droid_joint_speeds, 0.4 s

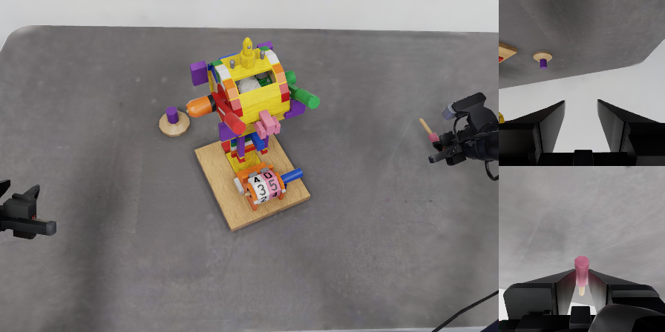R joints -21 104 70 -25 -22 -40, 431 -399 84, 56 18 -81, -39 92 -7, 14. L joints 8 36 45 -42 7 15, 244 310 227, 81 -1 -58, 11 98 14, 36. Camera 8 -2 700, 51 -2 -86, 0 -100 2

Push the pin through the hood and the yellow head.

[0.13, -0.36, -0.23, 0.15, -0.23, -0.38, 1.00, 0.00, 0.00, 0.00, 0.00, 0.00, 0.00, 0.58]
